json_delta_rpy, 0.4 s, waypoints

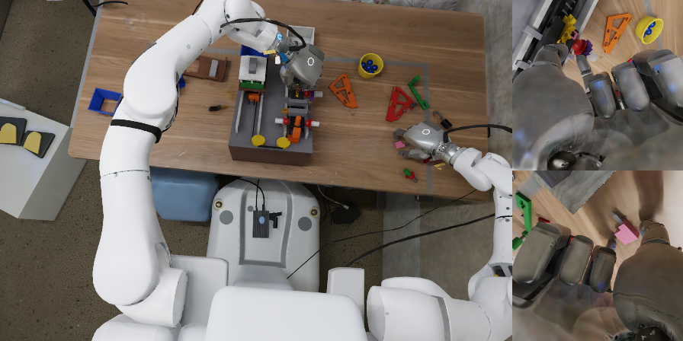R 443 -422 14, 10 -6 -99, -94 -34 -7, 41, tips -65 -135 237, -61 -187 238, -29 -143 139, -8 -144 134, 11 -149 126. L 544 -51 178, 23 1 -97, 8 -100 1, 16, tips -61 154 218, -60 177 219, -33 153 124, -12 156 120, 8 161 112. Camera 107 43 1037, 20 2 -98, 8 -100 0

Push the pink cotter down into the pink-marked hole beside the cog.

{"right": {"position": {"x": 2.4, "y": 0.3, "z": -4.0}, "rotation": {"roll": 0.1, "pitch": -0.2, "yaw": -0.1}, "grip": 0.46, "index": {"index_x": 0.1, "index_y": 0.2, "index_z": 0.0}}, "left": {"position": {"x": 0.2, "y": 0.0, "z": 0.1}, "rotation": {"roll": 0.1, "pitch": 0.0, "yaw": 0.1}, "grip": 0.19, "thumb": {"thumb_x": 0.3, "thumb_y": 0.6, "thumb_z": -0.2}, "index": {"index_x": 0.2, "index_y": -0.6, "index_z": -0.2}, "ring": {"ring_x": -0.1, "ring_y": 0.1, "ring_z": -0.2}}}
